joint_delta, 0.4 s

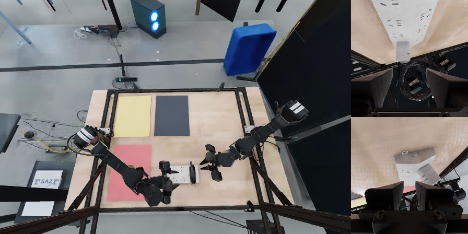R joints 32 85 33 11 12 31, -165 -125 77, -21 73 -65, -96 -4 27, 20. L joints -39 113 73 -6 -41 -15, -226 13 113, 17 -82 -55, 96 1 28, 55. Camera -263 20 929, 42 -1 -91, -2 -100 0

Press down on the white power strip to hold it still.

R487439589270440508500 L502500497504503499501
